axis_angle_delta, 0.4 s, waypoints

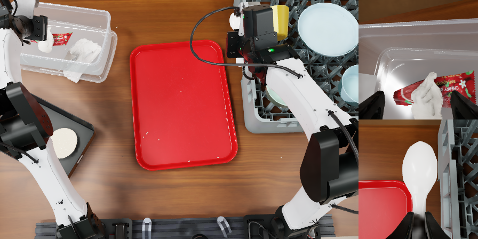R 500 -151 167, 69 6 -72, 4 -100 -4, 12. L 596 440 112, 64 5 -77, -12 -98 -17, 61. Camera 43 32 891, 30 -2 -95, -3 -100 1

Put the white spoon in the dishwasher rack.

right position: 1.3 -5.1 4.2; rotation: 0.08 -0.87 -0.49 3.0; gripper: 0.0
left position: 0.0 0.0 3.8; rotation: 0.30 -0.95 0.00 3.5; gripper: 6.2
